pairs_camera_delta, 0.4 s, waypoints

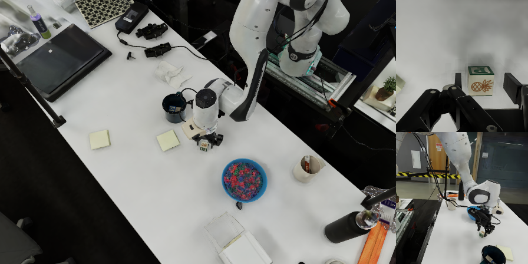R 30 51 1277, 1 46 89, 97 22 -12, 57. Camera 1188, 0 -46 -89

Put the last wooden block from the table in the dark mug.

position x=-3 y=+3 z=+0 rotation rx=+0.4 ry=-0.1 rz=+0.3 grip=-1
